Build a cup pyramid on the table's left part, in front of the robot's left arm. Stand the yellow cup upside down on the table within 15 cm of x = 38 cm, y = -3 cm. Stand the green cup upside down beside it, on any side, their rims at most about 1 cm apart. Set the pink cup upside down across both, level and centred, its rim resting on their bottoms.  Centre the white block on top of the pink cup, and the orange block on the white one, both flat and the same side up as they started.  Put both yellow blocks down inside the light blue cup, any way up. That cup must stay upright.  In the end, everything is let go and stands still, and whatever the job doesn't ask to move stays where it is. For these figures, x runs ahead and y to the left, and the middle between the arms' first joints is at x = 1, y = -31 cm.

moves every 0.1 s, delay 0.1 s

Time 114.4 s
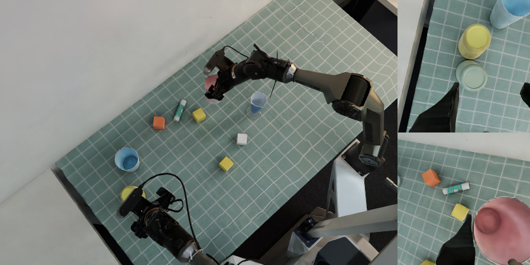C573 R514762370453588508551520584072 L468758274480594527558489581089

R508486472477513508490 L533496529512490479500
R508484473477513508490 L533497530511490478500
R507483474478513508490 L532498530510491478500
R506482475478513508490 L532497530510491477500
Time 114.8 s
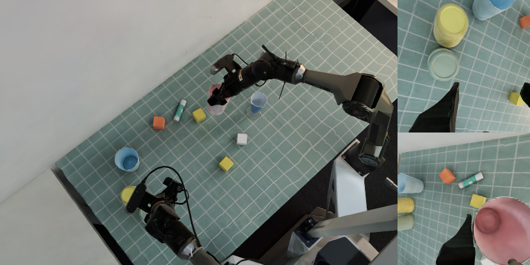C573 R517759361447585495559542569072 L478757282495593538543468584089

R506482476478513508490 L532496530510491477500
R506481478478514508490 L532494530509491476500
R506480480479514508490 L531492530509491476500
R505479482479515508490 L531489529508492476500
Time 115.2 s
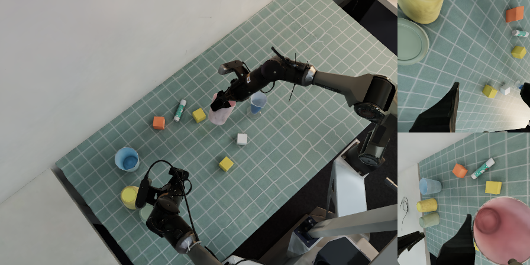C573 R520754352440578483564559548072 L487756291511587548524451584089

R505479483479515508490 L530487529508492476500
R506478485478515508490 L530486529508492476500
R506479486478515508490 L529485528507492475500
R506479488478515507490 L528483528507493475500
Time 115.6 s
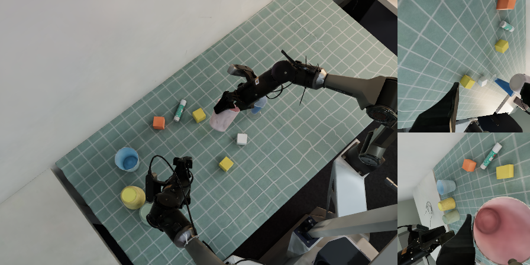C573 R522748346432569475565572524072 L495754299525578557502441581089

R507479489478515507490 L528481527507493475500
R507479490478515507490 L527479527507493475500
R508479491478515507490 L525478527507494475500
R508480493478515506490 L524477526506494474500
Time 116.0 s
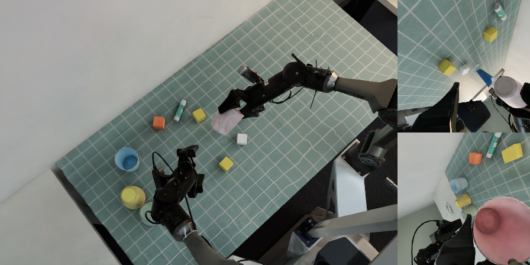C573 R524743341424559471562578496072 L502749308537566565478438575089

R508480495479515506490 L522476525506494475500
R505486498485511504490 L516481517505497482500
R505487499486510504490 L514481516505498483500
R506488500487510504490 L513482515505498484500
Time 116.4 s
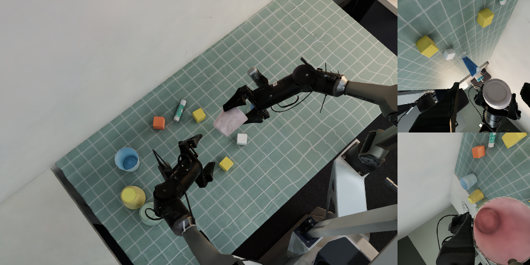C573 R526738338418550471557578473072 L507744314544554572458442570089

R507489500487510504490 L513482515504498484500
R505491501490508503490 L511484511503499488500
R502493502494505502490 L510486509503500489500
R501495503496503501490 L509487509504500490500
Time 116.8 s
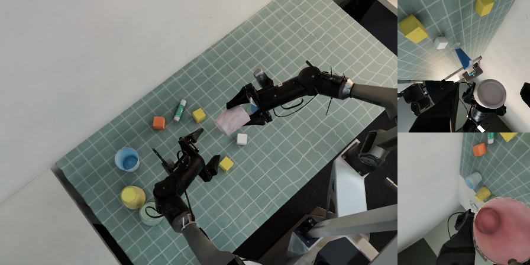C573 R528736338415545473552575460072 L509741318547546575448446566089

R501496503498502501490 L509487509504500490500
R501496503 L509487508503501490500
R501496502 L509487507503501491500
R501497501 L509487508503501491500
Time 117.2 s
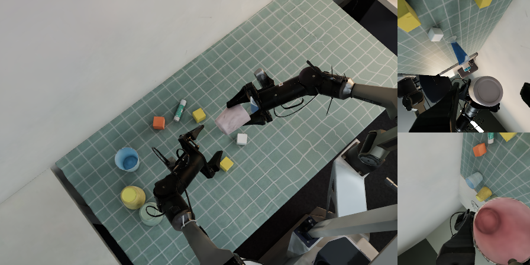C573 R528735338414544473551575458072 L510739320549541577442449564089

L507488506503501493500
L506491504503501494500
L505492503502502496500
L505493502502502497500
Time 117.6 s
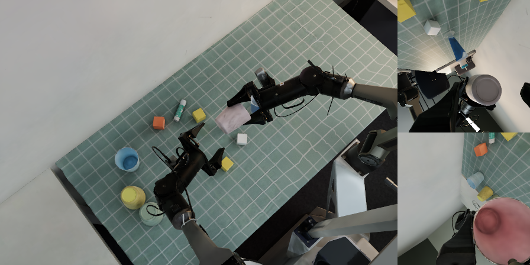C573 R528735338414543474550575457072 L511737321549538578438452562089

L505494502502503497500
L505494502502503498500
L505495501502502498500
L503496501
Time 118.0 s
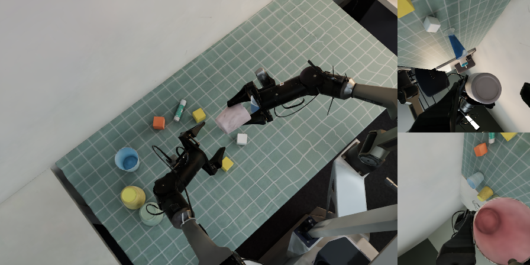C573 R528735338414543474550575457072 L512737322551536578438453563089

L501498500
hold
hold
hold
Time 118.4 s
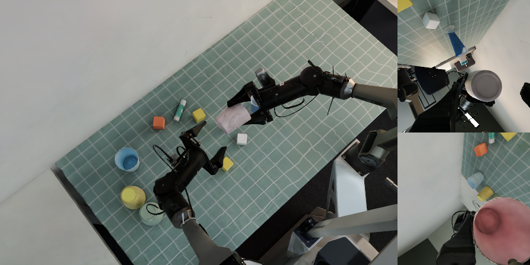C573 R528735338414543474550575457072 L513736322552535578438453563089

hold
L510499510501501500500
L521498521
L526497525501501500500
L523497525501500500500
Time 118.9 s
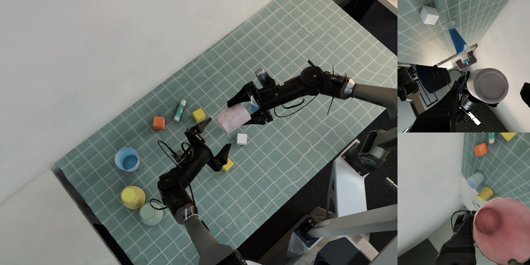C573 R528735338414543474550575457072 L517735325555534577440452564089

L515498519
L510499515
L504500509
L500500505
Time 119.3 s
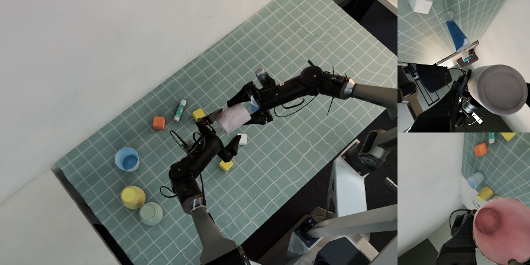C573 R528735338414543474550575457072 L524734331556533576441451564089

L497501503
L497501503
L497501503499498500460
L497501502499498500460
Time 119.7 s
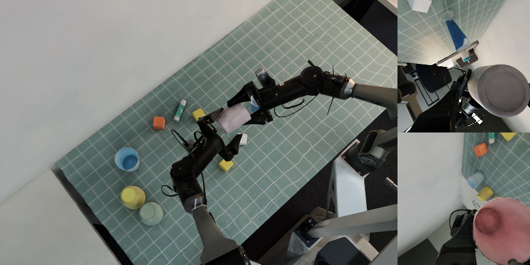C573 R528735338414543474550575457072 L524734331555533576441451564083

L498500502499498500460
L499501500499499500460
L499501500499499500460
L499501500499499500460
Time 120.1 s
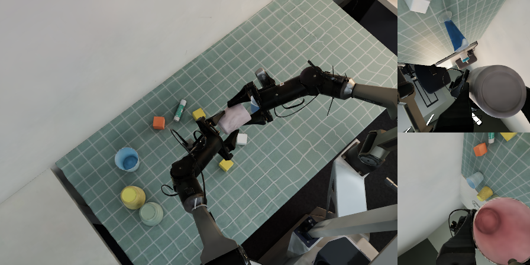C573 R528735338414543474551575457072 L524734332555533577440451563063

R499500501500500500529
R499499500500500500529
R499499500500500500524
R499499500500500500505
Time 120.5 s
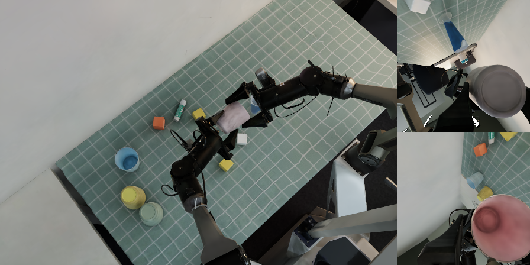C573 R528735338414543474551575457097 L523735332553534578438453563063

L502499499
L502499499
L502499499
R507499506 L494500493
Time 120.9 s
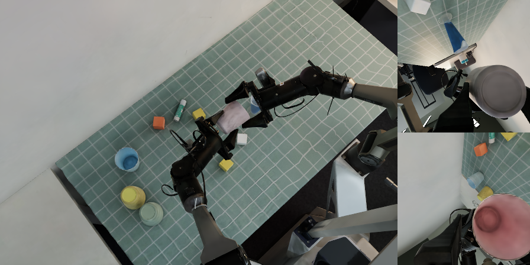C573 R528735338414543474550575457100 L523735332553534578438453563063

R513499512 L487501487
R525501515506498498500 L481506479500503507490
R533505512511494496500 L478510473500505515490
R536512505517491493500 L480511472500507521490
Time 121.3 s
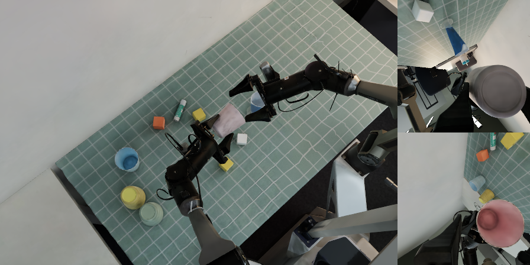C573 R532733344413544477550576459100 L519736329553536577442450564063

R535516501520490492500 L482512473500508523490
R533518500521490491500 L483513474499507524490
R532518501522490490500 L483513475498507524490
R532518502522490490500 L481512476498507524490
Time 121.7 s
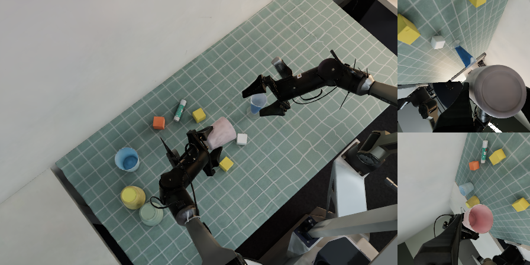C573 R542736346418554481557579480100 L513740320549550572462438569063

R533518503522490489500 L477512477498506525490
R533517505522490489500 L474511477497506525490
R533517506522490489500 L472511476497506526490
R534517507522491488500 L470509476497506526490
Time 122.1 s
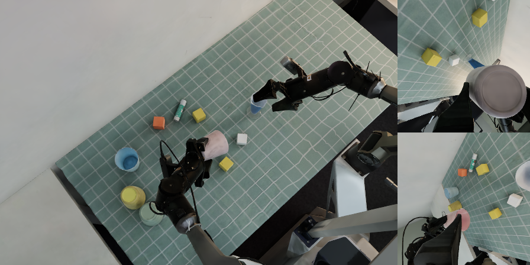C573 R552739348425565489565576505100 L507744312540564566486433573063

R534516508521491488500 L469507476497506526490
R535515510521491487500 L468505476496505526490
R535515511521491487500 L467504476496505526490
R535514512521492486500 L465502475496505525490
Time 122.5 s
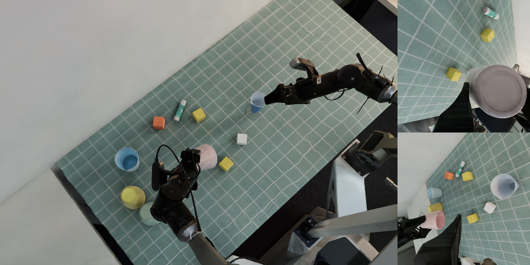C573 R563742352434575501572562530100 L498747303525577558513438577063

R536513512521492486500 L464501475495505525490
R536511514521492486500 L464499474494505525490
R536509515521492486500 L463498474494505526490
R536508516521493485500 L462495473494506526490
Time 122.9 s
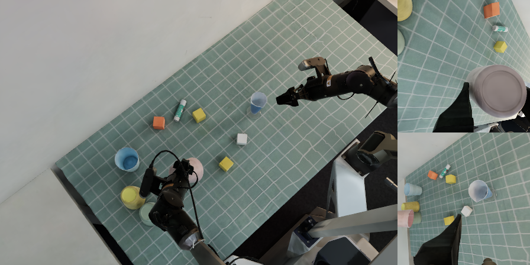C573 R572743356443581513576546546100 L489748296511585552532448579063

R536507516521493485500 L462493473494506526490
R536506517521494484500 L463491472493505525490
R536504518521494484500 L463489471492505525490
R534502518520494484500 L463488470491505525490
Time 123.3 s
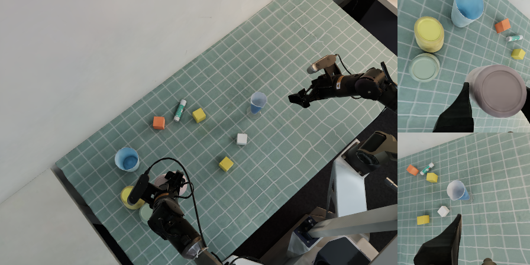C573 R582744361453584528577523559100 L479747287492589544550465579063

R532500517518495485500 L464487471491504524490
R522501512512496490500 L473490480494503518490
R513503506507498494500 L476494482494502516490
R507504502503499496500 L478498483495502514490
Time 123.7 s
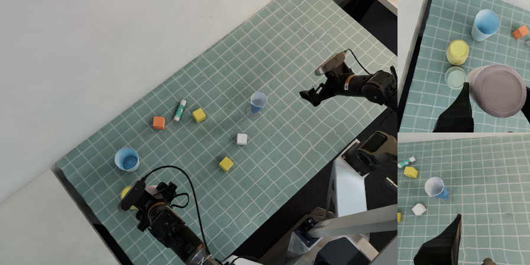C573 R591743366462583541576503565100 L469744278474590536561487578063

R504504501501499497500 L479501483495502514490
R502504501 L483500487496501511490
R501504500 L489503493498500508490
R501504500 L493505496500500505490
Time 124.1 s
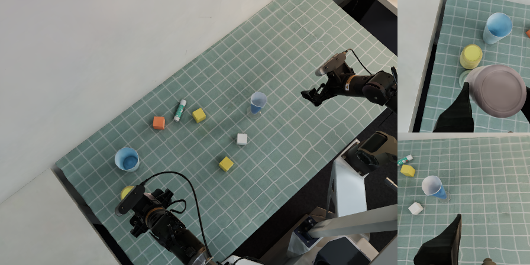C573 R591743366463583542576501566100 L465745274466589531564498577063

R501503500 L495507498501499503490
R501502500 L495506499502499502490
R500502500 L495506500502499502490
L496506500502499502490
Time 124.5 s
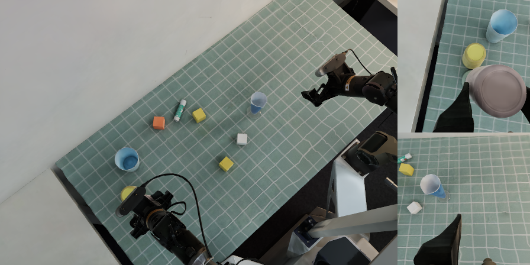C573 R592743366463583542575500566100 L465748273465589530564499577063

L496507501502499502490
L496504501
L496501501
L496500501
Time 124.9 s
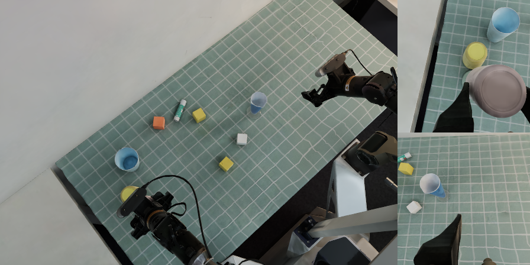C573 R592744366464583542575500566100 L465750272464588531564500577063

L496500500
L496500500
L497500500
hold
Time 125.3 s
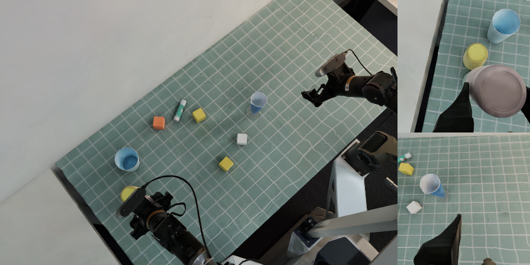C573 R592744366463583542575500566100 L464750273463588531564500577063

hold
hold
hold
L490502506
L481503511
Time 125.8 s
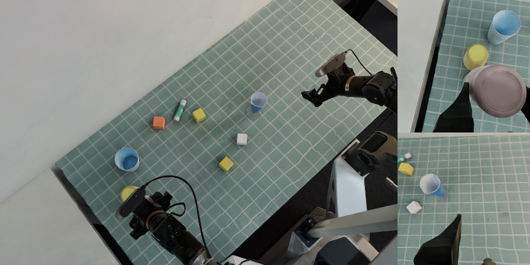C573 R592744366463583542575500566100 L464750273463587531564500577063

L478508513500500501490
L479511514
L487513510
L492513506501500502490
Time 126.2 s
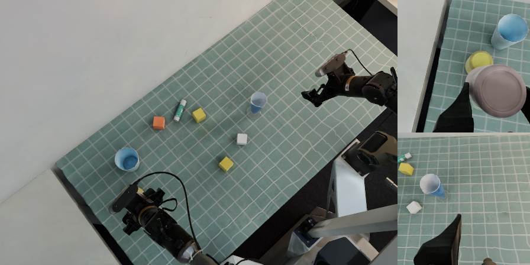C573 R592744366463583542575500566100 L458754276463588531563500577063

L496510503
L499510501
L500507501
L500504501
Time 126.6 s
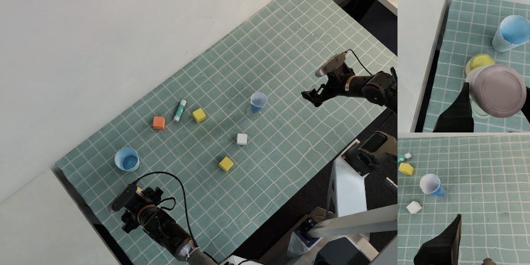C573 R592744366463583542575500566100 L457756277461586532564500577063

L500503501
L500502500
L500502500499500499520
L500502500499500499520
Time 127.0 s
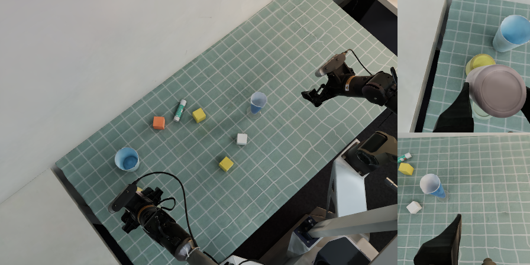C573 R592744366463583542575500566100 L456757277461586532563500577064

L500501500500500500517
hold
hold
hold
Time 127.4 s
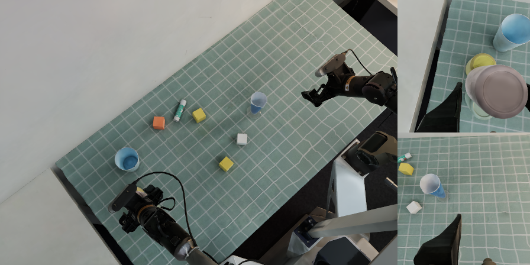C573 R592744366463583542575500566100 L456757277461587532563500577081

hold
L499490501
L498481502
L498465502
L499454501
L505442499499501499481
L510434497499503499481
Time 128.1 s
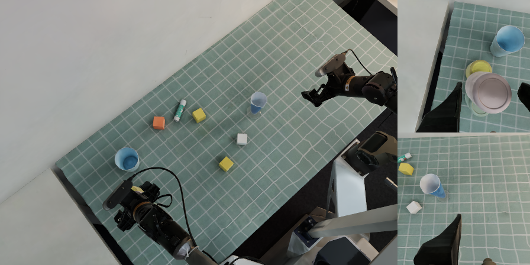C573 R592744366463583542575500566100 L455745278461586531563500578073

L519449506496510499489
L527468516494518498500
L531493525493523497500
L530509528492525497500
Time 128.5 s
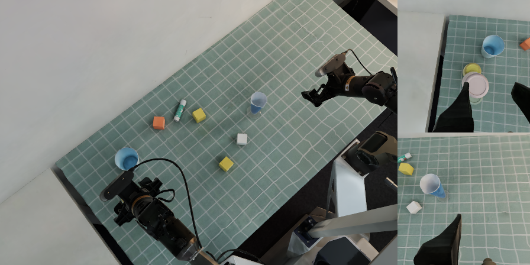C573 R592744366463583542575500566100 L459732281464587532571503570063

L529520530492525497500
L529522531493525497500
L521515521495517497500
L522516520496517498500
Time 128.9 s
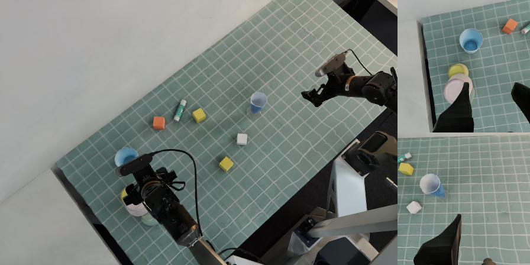C573 R592744366463583542575500566100 L467737290475591533587506549063

L526518522495519498500
L521514517496516498500
L524517518496517498500
L527519520496519498500
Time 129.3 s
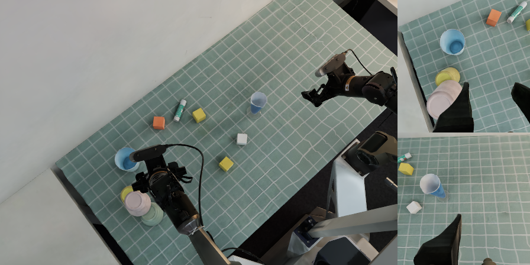C573 R592744366463583542575500566100 L474742296482593532594507533063

L523515516497516499500
L526517516497517498500
L529519517496519498500
L524515514497516499500
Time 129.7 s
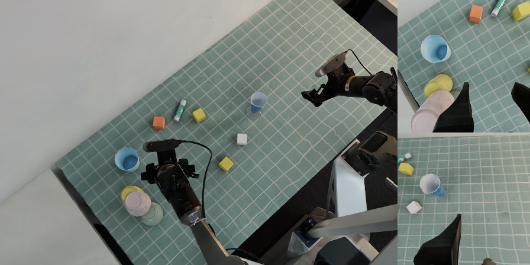C573 R592744366463583542575500566100 L481747301489594531599507515063

L527517514496518499500
L531519515496519498500
L526515512497515498500
L529517511497517498500
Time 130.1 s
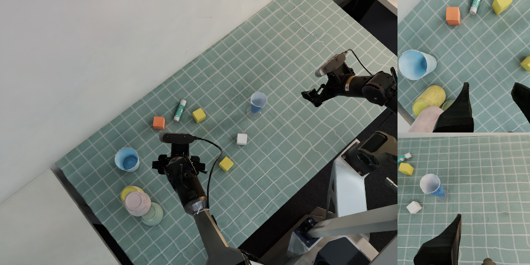C573 R592744366463583542575500566100 L490753306496596528600506493063

L532519511497519498500
L527515509497516499500
L530517509497518499500
L534518509496519498500
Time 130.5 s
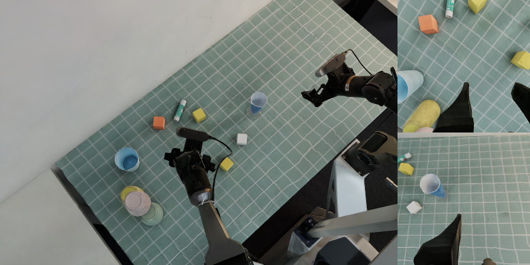C573 R592744366463583542575500566100 L497757309500597525597505478063

L528515506497516498500
L531517505497517498500
L533518505497518498500
L529515504497516499500
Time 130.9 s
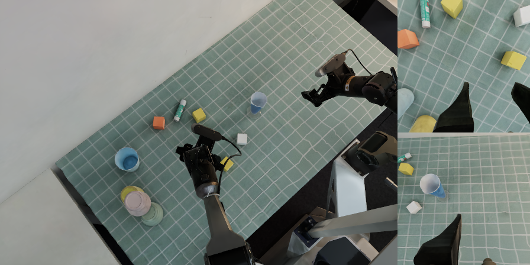C573 R592744366463583542575500566100 L507763312506598521591503458063

L527514502497515498500
L525513501498514498500
L524513500498513498500
L522511500498512499500
